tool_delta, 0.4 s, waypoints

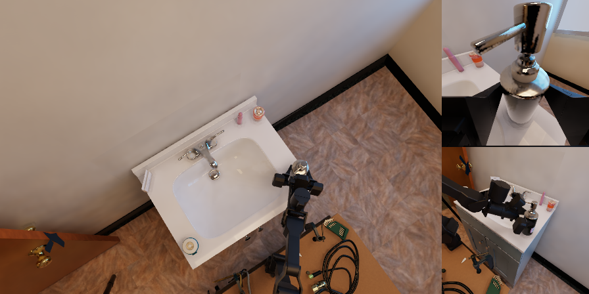R 306 1368 284, 21 36 91, 97 1 -23, 60. Camera 1475, 0 96 27, 100 0 0

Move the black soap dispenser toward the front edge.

R494506494498500501482
